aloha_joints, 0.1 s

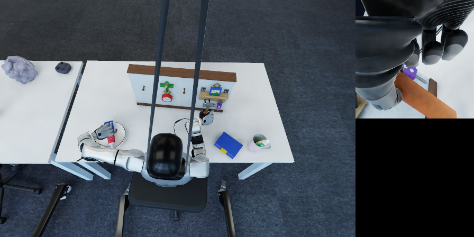R joints -25 -5 9 -3 14 71 -71, 395 -186 121, 98 11 -17, 13 -98 13, 20, tips -41 76 128, -38 110 128, -32 75 77, -47 78 73, -57 81 60. L joints -37 98 -103 28 57 -1 77, 213 370 86, 39 13 -91, 45 -89 7, 63, tips 8 61 135, 6 139 130, 14 81 76, 29 84 75, 42 84 66. Camera -196 -47 1057, 48 3 -88, 9 -100 2
[-0.641, 1.702, -1.795, 0.486, 1.002, -0.022, 1.347, 0.75, 0.008, 0.061, 0.135, 0.006, 0.139, 0.130, 0.014, 0.081, 0.076, 0.029, 0.084, 0.075, 0.042, 0.084, 0.066, -0.442, -0.092, 0.165, -0.048, 0.239, 1.239, -1.238, 0.24, -0.041, 0.076, 0.128, -0.038, 0.110, 0.128, -0.032, 0.075, 0.077, -0.047, 0.078, 0.073, -0.057, 0.081, 0.060]

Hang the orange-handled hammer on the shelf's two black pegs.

[-0.626, 1.711, -1.805, 0.489, 1.006, -0.014, 1.346, 0.79, 0.008, 0.061, 0.135, 0.006, 0.139, 0.130, 0.014, 0.081, 0.076, 0.029, 0.084, 0.075, 0.042, 0.084, 0.066, -0.469, -0.076, 0.180, 0.015, 0.213, 1.225, -1.268, 0.00, -0.040, 0.076, 0.128, -0.038, 0.110, 0.128, -0.032, 0.075, 0.077, -0.047, 0.078, 0.073, -0.057, 0.081, 0.060]
